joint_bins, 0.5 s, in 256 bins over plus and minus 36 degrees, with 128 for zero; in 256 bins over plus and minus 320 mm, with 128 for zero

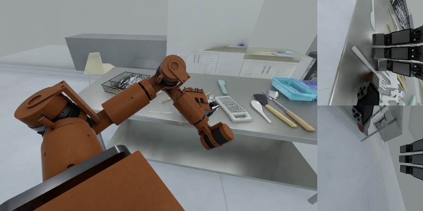R joints 109 -81 -140 -45 -98 95 148, 501 -437 -225, 58 13 -80, -15 99 5, 114, tips -129 -30 147, -227 -163 111, -204 -195 108, -176 -221 95. L joints -20 94 -137 84 -43 -123 60, 630 433 5, 6 7 -100, -18 98 6, 14, tips -131 72 116, -119 91 114, -87 108 113, -63 132 104. Torso joints 385. Base. Head 53 35. Camera 57 44 513, 50 65 -57, 80 -60 0

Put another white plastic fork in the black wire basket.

128 128 128 128 128 128 128 255 128 128 128 128 128 128 128 128 128 128 128 128 125 127 127 131 126 127 130 27 128 128 128 128 128 128 128 128 128 128 128 128 128 128 128 128 128 128
